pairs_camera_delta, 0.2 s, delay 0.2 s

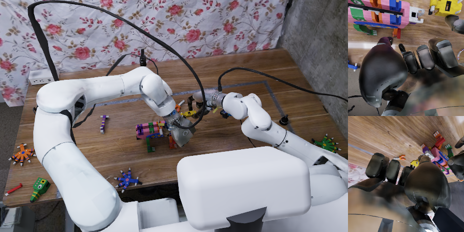R 74 -10 1141, -42 62 67, 17 77 -61, 18, tips 3 -157 237, 3 -185 238, 9 -149 145, 31 -152 139, 49 -153 126. L -10 86 1122, -29 13 95, 87 45 20, 20, tips -31 156 224, -30 186 222, -17 158 128, 3 162 122, 21 171 111. Camera 1060, 0 -62 -78

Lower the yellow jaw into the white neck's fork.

R: position x=-2 y=+9 z=+8 rotation rx=-0.4 ry=+0.0 rz=+0.0 grip=-18 index index_x=+0 index_y=+0 index_z=+0 | L: position x=+0 y=+0 z=+0 grip=+2 thumb thumb_x=+0 thumb_y=+0 thumb_z=+0 ring ring_x=+0 ring_y=+0 ring_z=+0
